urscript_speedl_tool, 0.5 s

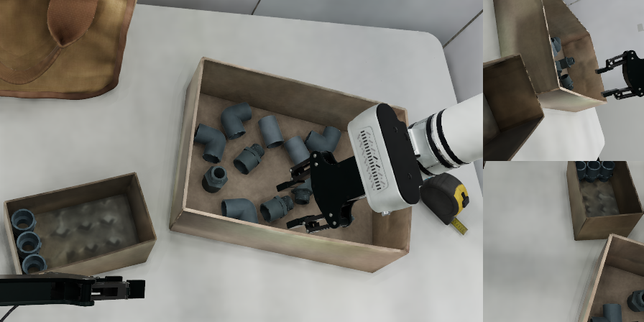R 287 715 272, -42 91 -5, -28 -8 96, 40. L 83 695 154, 92 36 16, 39 -88 -26, 39. Camera 855, 27 88 39, 96 -29 0

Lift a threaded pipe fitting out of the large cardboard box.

speedl(in_tool([-0.090, 0.051, -0.022, 0.24, -0.73, -0.35]), a=5) # right
rq_move(92) # right
speedl(in_tool([0.004, 0.012, 0.025, 0.01, -0.07, -0.55]), a=5) # left
rq_move(94) # left
